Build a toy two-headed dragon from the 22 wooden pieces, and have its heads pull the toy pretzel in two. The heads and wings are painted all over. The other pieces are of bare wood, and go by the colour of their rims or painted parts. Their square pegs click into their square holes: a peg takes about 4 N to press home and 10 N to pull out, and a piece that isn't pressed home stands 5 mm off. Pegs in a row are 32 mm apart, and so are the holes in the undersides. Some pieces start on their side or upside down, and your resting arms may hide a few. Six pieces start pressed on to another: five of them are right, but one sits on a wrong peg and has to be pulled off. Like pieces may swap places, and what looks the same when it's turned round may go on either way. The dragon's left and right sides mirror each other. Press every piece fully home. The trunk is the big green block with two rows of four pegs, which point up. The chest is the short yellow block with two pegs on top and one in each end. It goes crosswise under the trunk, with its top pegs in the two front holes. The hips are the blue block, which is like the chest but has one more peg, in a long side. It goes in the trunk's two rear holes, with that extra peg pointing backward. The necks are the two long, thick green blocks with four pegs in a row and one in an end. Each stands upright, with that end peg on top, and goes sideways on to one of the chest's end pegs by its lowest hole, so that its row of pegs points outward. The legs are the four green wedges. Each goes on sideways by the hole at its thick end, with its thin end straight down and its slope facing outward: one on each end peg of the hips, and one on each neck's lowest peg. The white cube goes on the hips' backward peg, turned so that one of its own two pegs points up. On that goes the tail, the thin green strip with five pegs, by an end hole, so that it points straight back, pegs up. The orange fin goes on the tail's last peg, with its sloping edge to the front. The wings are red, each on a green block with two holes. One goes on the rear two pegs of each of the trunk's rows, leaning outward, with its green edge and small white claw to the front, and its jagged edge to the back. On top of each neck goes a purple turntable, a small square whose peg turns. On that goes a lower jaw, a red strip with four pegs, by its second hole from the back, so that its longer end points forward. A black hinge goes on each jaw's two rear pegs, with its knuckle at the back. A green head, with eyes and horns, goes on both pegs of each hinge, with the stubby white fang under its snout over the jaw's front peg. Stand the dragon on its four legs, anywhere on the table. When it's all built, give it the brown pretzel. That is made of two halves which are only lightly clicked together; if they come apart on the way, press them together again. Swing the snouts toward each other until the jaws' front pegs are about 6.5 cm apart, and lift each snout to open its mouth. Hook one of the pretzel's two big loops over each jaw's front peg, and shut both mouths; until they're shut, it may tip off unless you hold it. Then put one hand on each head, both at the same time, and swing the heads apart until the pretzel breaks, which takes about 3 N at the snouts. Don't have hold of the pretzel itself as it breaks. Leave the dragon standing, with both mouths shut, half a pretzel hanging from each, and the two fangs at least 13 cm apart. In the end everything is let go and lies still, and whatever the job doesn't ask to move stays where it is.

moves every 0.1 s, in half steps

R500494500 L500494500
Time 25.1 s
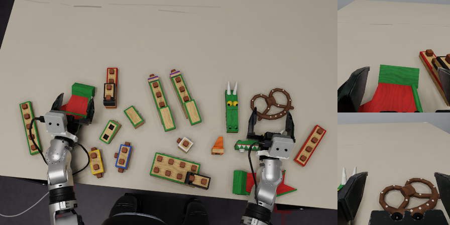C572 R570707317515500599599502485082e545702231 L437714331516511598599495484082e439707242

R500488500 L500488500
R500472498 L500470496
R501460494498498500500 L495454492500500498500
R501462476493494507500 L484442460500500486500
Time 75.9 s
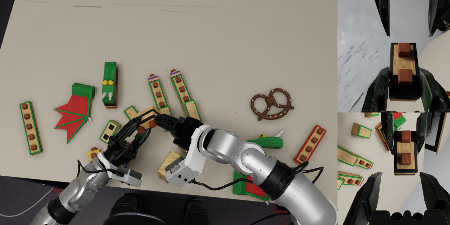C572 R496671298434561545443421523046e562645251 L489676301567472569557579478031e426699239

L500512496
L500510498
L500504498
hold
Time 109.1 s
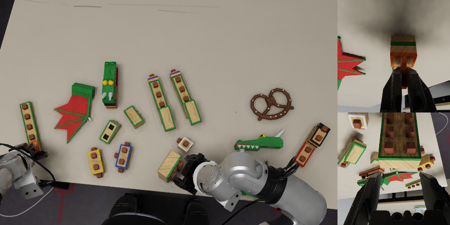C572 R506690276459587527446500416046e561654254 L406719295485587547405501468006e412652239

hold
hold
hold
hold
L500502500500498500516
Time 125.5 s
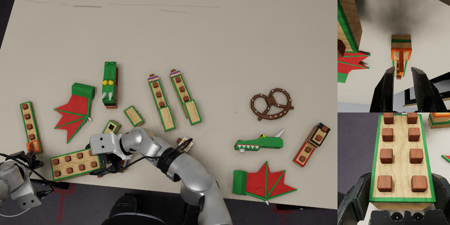C572 R446718285416551479477503597064e515680265 L408713289485587547405501469020e413646232

R502492500
R502476498 L500500502
R506460499500498498490 L500498504500500498500
R520444502503494488490 L504492518501496488500
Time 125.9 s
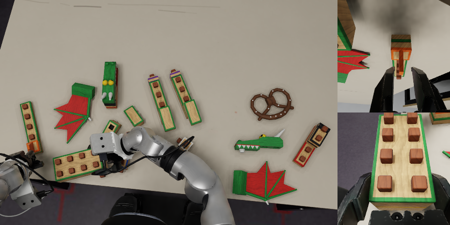C572 R447717284419554478477504597064e517680266 L408713289485587547405500469020e413646232

R530432503504490479490 L509484531502490478500
R553434502505486467490 L517476542500484464500
R564438499502484460490 L519468548499480458500
R575444502503484457490 L521464548499476454500
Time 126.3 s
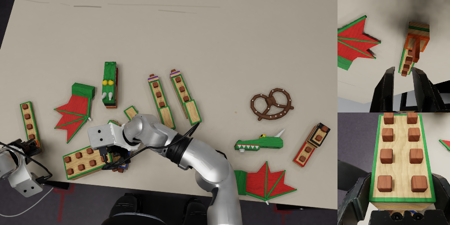C572 R456707286432569476471505596064e522668271 L410710295496589546409516462020e412649236

R581452501503484457490 L523460548497472452500
R587456509506486461490 L529456545496470448508
R594454514510488463490 L537454546496466444508
R596458528513494474490 L548452539498464440515
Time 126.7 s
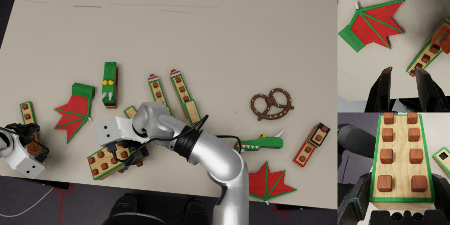C572 R473698287456586473465511593064e528656272 L415703304514589544428540443029e412654243

R594462534514500484490 L562450536499462438511
R581468544517512508490 L579452526501464438517
R568470549519522526490 L595456520502466439512
R545474547521528542490 L597466506500476448516
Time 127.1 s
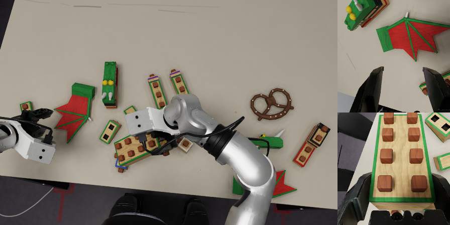C572 R488696293454587482473505596064e539653270 L425696308531581549455558432047e412654243

R525474546523530550490 L594474498499482456510
R508470537524530556490 L592476492500488464515
R504468538526532558490 L587476489501492470510
R499462532530530557490 L589472486499498474516
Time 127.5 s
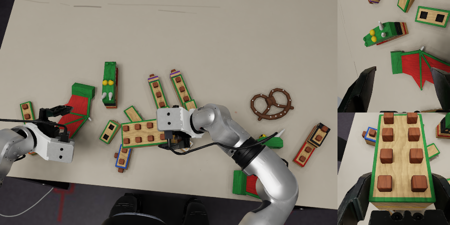C572 R494697300429570505497490599064e553661262 L442693306544573552475565428068e412652240

R497456530534530555490 L593464486499500476511
R498448522540528554490 L599454481498504480508
R500444516544526554490 L604450475494508483500
R502432500553518547490 L613438464487514487500
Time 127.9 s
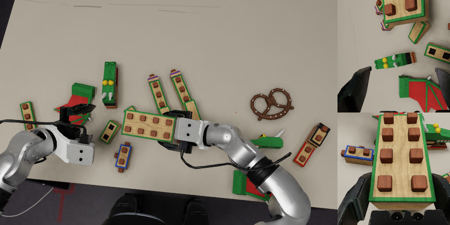C572 R495696302417549527518477596064e560668255 L456687304552569551481567428077e412651240

R502420486563512540490 L618428455481518492500
R503418472567502527490 L607428450478518498500
R500420460567496521490 L593436448474518503500
R497436472548494513490 L557468468480510504500
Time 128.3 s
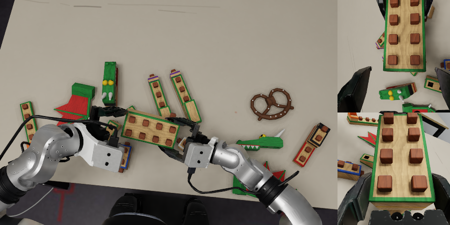C572 R496687297412522543528451582064e566671245 L477673295559573534471558424077e416653253

R497454486529496507490 L529494487488502503500e518510538
R498470498515498504490 L504506502e506512515
R500478502510500503490 L504498504
R500480502508500503490 L502492504
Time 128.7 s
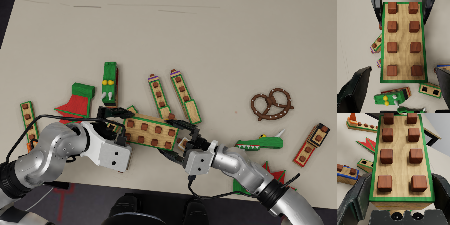C572 R496684296411518543527446579064e566670244 L479674294558575531472554421077e418654257

R502480502506500503490 L504496502
R500484502506500503490 L504496500
R500490502 L504496500
R500494502 L502496502
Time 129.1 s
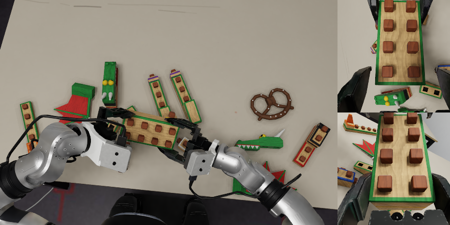C572 R496682296411516543528444578064e566670244 L479674294558575531471554421077e418654257

hold
hold
hold
hold
L511508505504502496500
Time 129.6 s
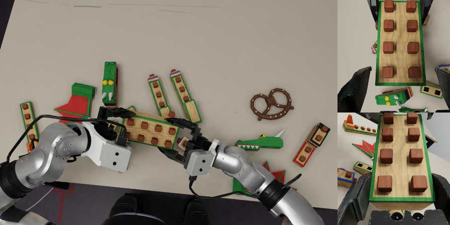C572 R496682296411515543528444578064e566670244 L479673294558575531471555422077e418654257

L519514510507502493500
L519514508506504495500
L517516504
L513520505
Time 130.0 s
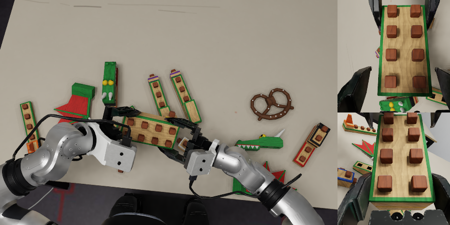C572 R496682296411515544528444578064e566670244 L483675296561572533471559424077e419655259

L511522507
L507520505
L507518505
L509518505
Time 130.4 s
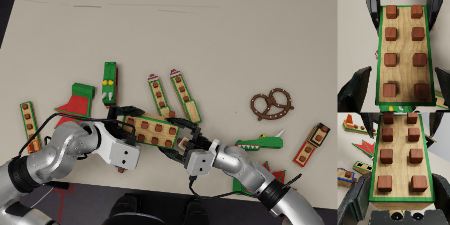C572 R496682296411515544528444578064e566670244 L485677297561572532471559424077e420656260

L509518505
L504514504
L502512502
L500508502
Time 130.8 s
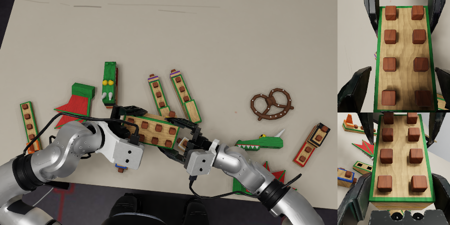C572 R496682296411515544528444577064e566670244 L486679297561572533471559424077e421657261

L500508500
L500506500498498500460
L500506500498498500460
L500506498500500500460
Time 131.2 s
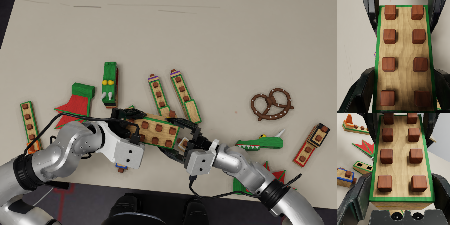C572 R496682296411515544528443577064e566670244 L486679298561572533472558424063e421657261

L500504498500500500460
L500502498500500500460
L498502500500500500460
L498502500
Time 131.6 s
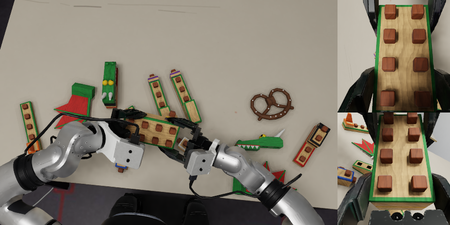C572 R496682296411516544528443577064e566670244 L486680298561572533472559424064e421657261

L500500500
hold
hold
R498498498498498500515
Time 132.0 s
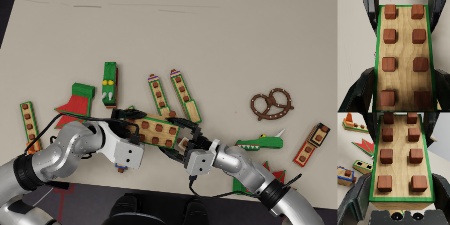C572 R496682296411516544528443577064e566670244 L486680298561572533472559424064e421657261

R498498498498498500515
R498500498498500500513
R504512502 L500494502
R504510504 L500496502
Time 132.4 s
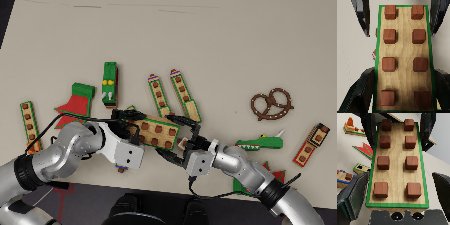C572 R495681296411514543528443577077e566670244 L485681297560573532471557423064e421657261

R504508504 L500496502
R504506502 L502496500
R506500497 L502496500
R509496493
